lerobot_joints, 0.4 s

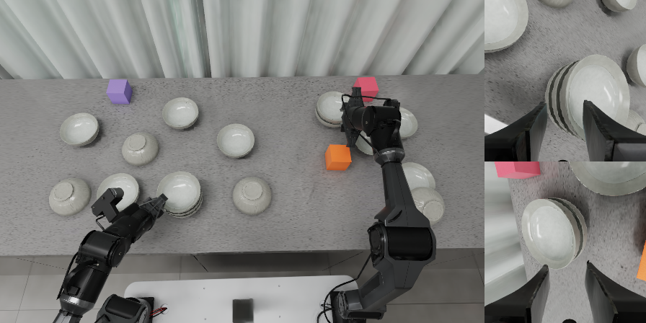R joints -1 103 -99 3 54 89, 486 -307 134, 57 -2 -82, -82 4 -57, 32. L joints -18 51 -44 0 46 -60, 240 217 115, 63 -17 -76, 44 -73 52, 33. Camera 0 5 850, 44 -2 -90, -3 -100 0
{"right_j1.pos": -0.9, "right_j2.pos": 102.6, "right_j3.pos": -98.6, "right_j4.pos": 3.2, "right_j5.pos": 54.4, "right_j6.pos": 89.0, "right_grip.pos": 33, "left_j1.pos": -18.0, "left_j2.pos": 51.4, "left_j3.pos": -44.3, "left_j4.pos": 0.3, "left_j5.pos": 45.9, "left_j6.pos": -60.4, "left_grip.pos": 33}

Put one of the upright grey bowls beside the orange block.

{"right_j1.pos": -1.0, "right_j2.pos": 106.5, "right_j3.pos": -97.9, "right_j4.pos": 2.8, "right_j5.pos": 51.0, "right_j6.pos": 88.8, "right_grip.pos": 33, "left_j1.pos": -18.0, "left_j2.pos": 51.4, "left_j3.pos": -44.3, "left_j4.pos": 0.3, "left_j5.pos": 45.9, "left_j6.pos": -60.4, "left_grip.pos": 33}
